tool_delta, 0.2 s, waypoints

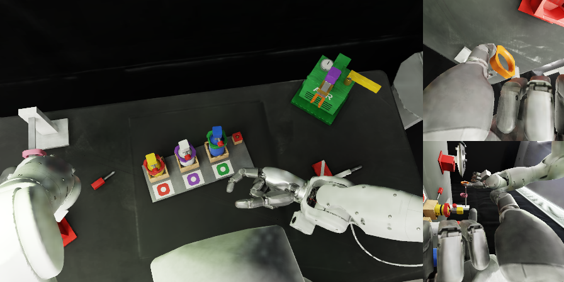R 55 855 165, -91 -1 -42, 35 -58 -74, 38, tips -54 -71 200, -51 -118 200, -27 -76 100, -7 -79 93, 14 -82 84. L -415 903 194, -1 100 0, -99 -1 -16, 43, tips -50 69 197, -49 124 198, -26 77 98, -6 78 94, 16 80 88. Camera 1028, 0 94 33, 100 0 0

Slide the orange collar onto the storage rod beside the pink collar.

R500500500500500500502t500499500l500500500 L489504500500500500457m500500500l500500500
